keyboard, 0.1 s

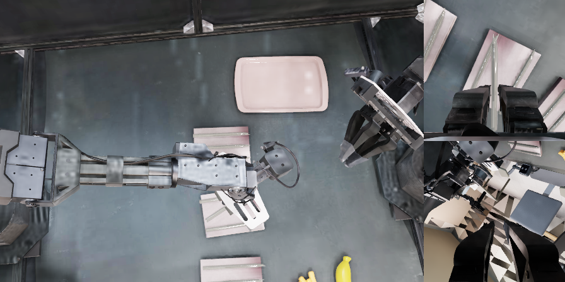R 210 651 191, -67 43 -60, 72 57 -39, 9. L 31 864 159, 1 100 -1, 55 -1 -83, 7. Camera 937, -1 95 32, 100 1 0

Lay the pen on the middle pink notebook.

R> x1 L> d1 f4 s1 e4 x7
